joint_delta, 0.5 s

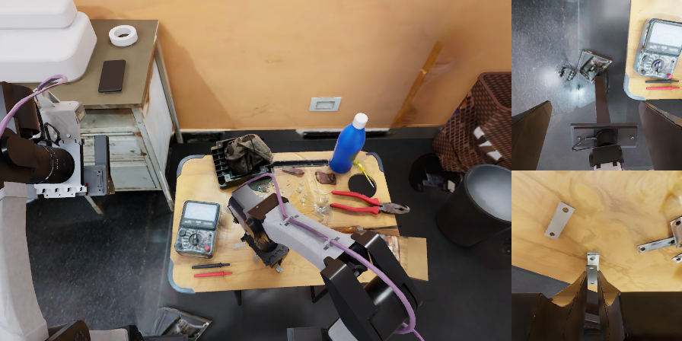R joints 36 96 56 -51 1 -1, 191 -95 25, -1 -2 -100, 60 -80 1, 9. L joints 10 87 111 -88 6 9, 278 266 304, 46 -3 -89, -1 -100 3, 87. Camera -7 -30 847, 49 -3 -87, -5 -100 1

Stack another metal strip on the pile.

R493501507497497508491
